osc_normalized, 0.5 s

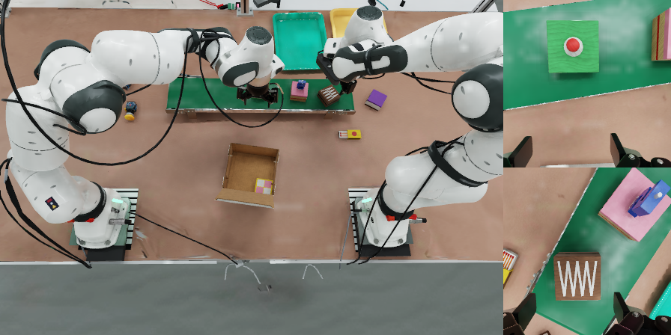R 450 -359 153, 0 0 -100, 87 49 0, 87. L 364 -52 156, 1 -2 -100, -15 -99 2, 86. Camera -224 -12 1124, 33 -2 -95, -1 -100 1

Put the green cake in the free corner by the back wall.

[0.001, -0.001, -0.002, 0.001, 0.003, -0.001, -0.95, 0.337, -0.044, 0.015, -0.003, 0.002, 0.016, -0.93]
